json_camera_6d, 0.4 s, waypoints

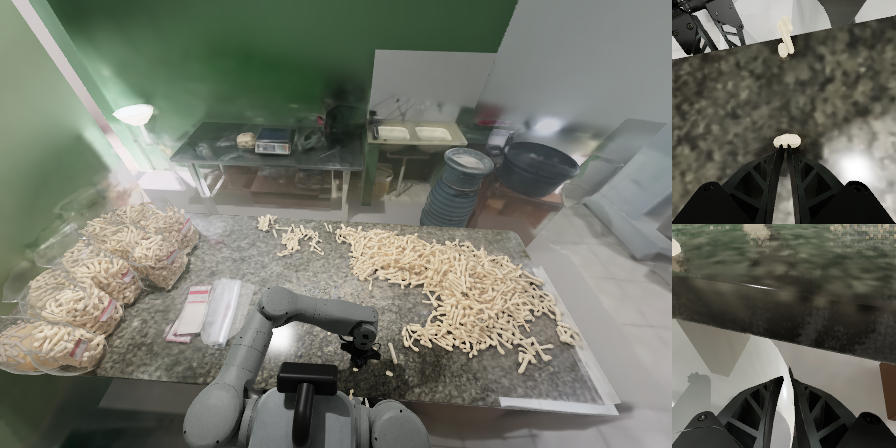R 115 684 991, -17 -20 96, 98 -13 15, 10. L 83 555 987, -8 86 51, -97 -18 16, 7. Camera 1112, 1 -68 -73
{"right": {"position": [0.115, 0.684, 0.991], "rotation": [-0.097, -0.972, -0.216, 0.980, -0.131, 0.149], "gripper": 0.010}, "left": {"position": [0.083, 0.555, 0.987], "rotation": [-0.231, 0.484, -0.844, -0.970, -0.184, 0.160], "gripper": 0.007}}

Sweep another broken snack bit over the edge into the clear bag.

{"right": {"position": [0.115, 0.684, 0.991], "rotation": [-0.097, -0.972, -0.216, 0.980, -0.131, 0.149], "gripper": 0.000}, "left": {"position": [0.066, 0.595, 0.948], "rotation": [-0.233, 0.484, -0.844, -0.969, -0.189, 0.159], "gripper": 0.007}}
